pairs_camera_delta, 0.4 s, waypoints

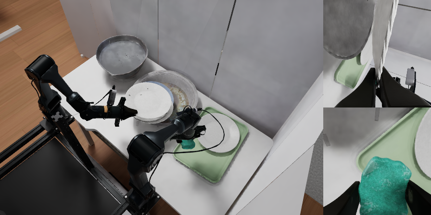R 110 141 1158, 0 47 88, 96 -26 13, 56. L -126 23 1200, 91 3 41, 29 -76 -58, 5. Camera 1198, 0 -55 -83

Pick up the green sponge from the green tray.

R: position x=-24 y=-47 z=-38 rotation rx=+6.4 ry=+3.3 rz=+4.0 grip=-16 | L: position x=-8 y=+5 z=-11 rotation rx=+7.2 ry=+4.4 rz=+3.8 grip=-5
